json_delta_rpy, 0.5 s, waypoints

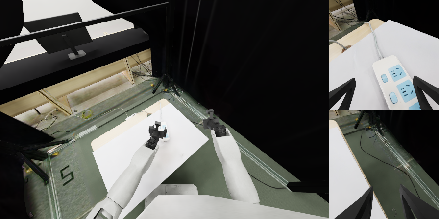R 584 -253 162, 76 2 -64, 12 -99 11, 42. L 555 107 87, 84 -19 -51, -22 -97 -1, 89. Base. Camera 161 61 903, 57 0 -82, 0 -100 -1

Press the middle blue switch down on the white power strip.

{"right": {"position": {"x": 0.0, "y": -0.1, "z": 0.0}, "rotation": {"roll": 0.0, "pitch": 0.0, "yaw": -0.1}}, "left": {"position": {"x": -69.8, "y": -50.7, "z": -10.4}, "rotation": {"roll": -0.6, "pitch": 2.1, "yaw": 22.1}, "grip": 1.00}, "base": {"forward": -0.1, "left": 0.0, "turn_left": 0.0}}
